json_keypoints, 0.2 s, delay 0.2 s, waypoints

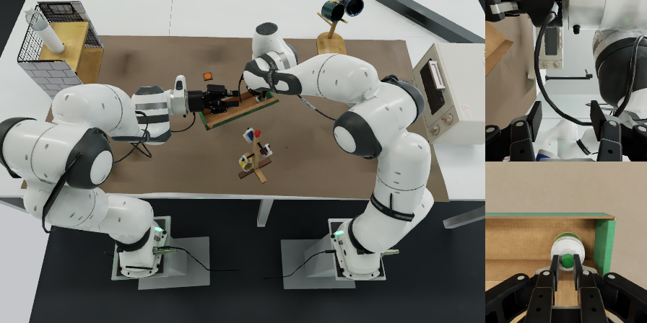R 544 -49 62, -1 0 -100, 43 -90 0, 19. L 407 49 229, 8 -100 0, 0 0 100, 56. Camera -203 21 1079, 40 0 -92, 1 -100 0
{"right": {"points": [544.7, -49.4, 182.2, 535.4, -31.4, 62.3, 552.4, -66.8, 62.1]}, "left": {"points": [397.5, 168.9, 229.8, 407.5, 49.2, 267.3, 407.5, 49.5, 191.3]}}

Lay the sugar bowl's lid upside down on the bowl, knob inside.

{"right": {"points": [544.2, -50.8, 182.0, 539.3, -41.8, 62.0, 548.1, -59.8, 62.0]}, "left": {"points": [397.8, 169.2, 229.2, 407.7, 49.7, 267.2, 407.7, 49.6, 191.4]}}
